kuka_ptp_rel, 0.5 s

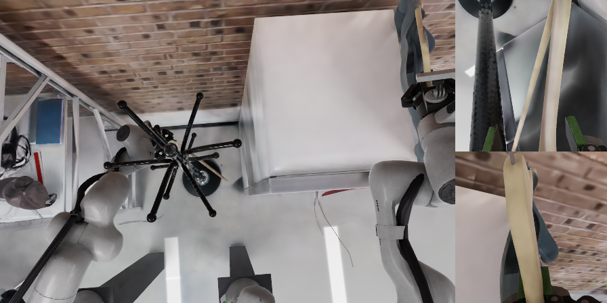R joints 75 -54 -87 -92 -66 148 -20, 641 -783 1684, 82 -28 -50, 0 -87 50, 14. L joints -26 82 6 -62 -48 143 -50, 645 -14 934, -3 -38 -92, 91 -39 13, 63. Camera 380 -268 2419, 15 -1 -99, -7 -100 0

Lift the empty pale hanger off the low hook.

R: GRIP(0.4)
L: PTP_REL {A1 -0.54, A2 7.53, A3 0.25, A4 9.29, A5 0.85, A6 -0.33, A7 -2.91}
L: GRIP(23.3)
